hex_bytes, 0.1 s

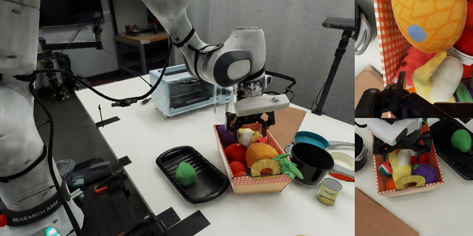R 223 414 573, 14 99 -1, -99 14 0, 88. Camera 512, -2 50 87, 100 4 0

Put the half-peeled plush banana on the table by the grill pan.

800800800800800800000
